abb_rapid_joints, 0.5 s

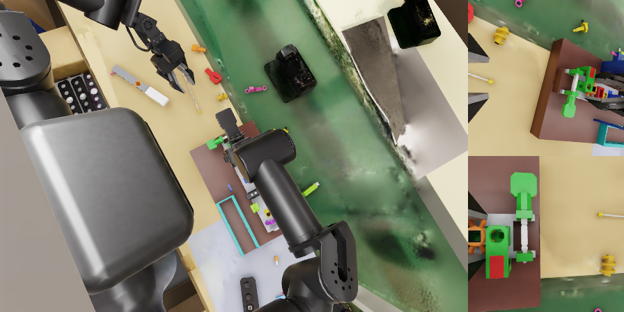R joints -60 -12 95 -100 -63 70 -5, 280 80 99, 1 26 -97, 100 -3 0, 37. L joints -62 96 -113 -113 30 -7 -29, 239 334 151, 16 -59 -79, -97 -26 0, 33. Camera 192 -67 973, 8 16 -98, 88 -48 0
T_ROB_R: MoveAbsJ [-60.0,-12.4,94.5,-99.9,-62.8,69.6,-5.0], vmax, fine, tool0;
T_ROB_R: g_MoveTo 36.7;
T_ROB_L: MoveAbsJ [-62.1,96.1,-112.9,-112.8,29.8,-6.6,-29.5], vmax, fine, tool0;
T_ROB_L: g_MoveTo 33.3;

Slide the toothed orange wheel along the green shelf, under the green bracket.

T_ROB_R: MoveAbsJ [-60.1,-13.4,94.6,-100.9,-62.7,69.5,-4.9], vmax, fine, tool0;
T_ROB_R: g_MoveTo 51.7;
T_ROB_L: g_MoveTo 32.3;
